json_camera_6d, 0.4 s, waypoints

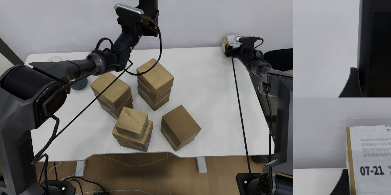R 454 -266 933, -3 -61 79, 100 -4 0, 69. L 3 -291 611, 46 -82 34, 89 39 -25, 62. Camera 770, -3 -48 -88
{"right": {"position": [0.454, -0.266, 0.933], "rotation": [-0.034, -0.791, -0.611, 0.999, -0.044, 0.000], "gripper": 0.069}, "left": {"position": [0.003, -0.291, 0.611], "rotation": [-0.068, -0.419, -0.906, 0.886, 0.392, -0.248], "gripper": 0.062}}

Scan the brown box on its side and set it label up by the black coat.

{"right": {"position": [0.458, -0.259, 0.948], "rotation": [-0.040, -0.795, -0.605, 0.999, -0.046, -0.005], "gripper": 0.046}, "left": {"position": [0.003, -0.291, 0.611], "rotation": [-0.068, -0.419, -0.906, 0.886, 0.392, -0.248], "gripper": 0.045}}
